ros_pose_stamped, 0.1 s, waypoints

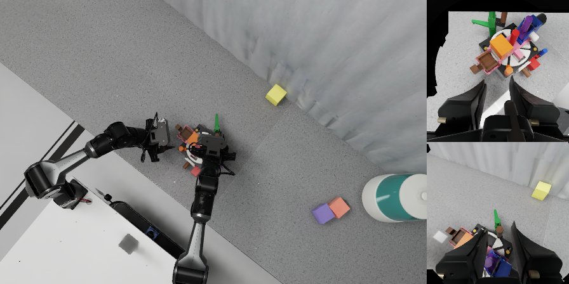R 473 -40 159, 69 36 -63, 47 -88 1, 37. L 366 93 119, 42 -40 -82, -69 -73 0, 40. Camera 274 -165 1503, 13 9 -99, 61 -79 1
right_pose: {position: {x: 0.4732, y: -0.0399, z: 0.1592}, orientation: {x: -0.875, y: -0.222, z: -0.419, w: 0.101}}
right_gripper: {position: 0.0369}
left_pose: {position: {x: 0.3657, y: 0.0932, z: 0.1195}, orientation: {x: 0.887, y: -0.351, z: 0.279, w: 0.113}}
left_gripper: {position: 0.0395}

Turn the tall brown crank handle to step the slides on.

right_pose: {position: {x: 0.4849, y: -0.0339, z: 0.1343}, orientation: {x: -0.878, y: -0.227, z: -0.410, w: 0.102}}
right_gripper: {position: 0.0362}
left_pose: {position: {x: 0.3657, y: 0.0932, z: 0.1195}, orientation: {x: 0.885, y: -0.355, z: 0.280, w: 0.113}}
left_gripper: {position: 0.0385}
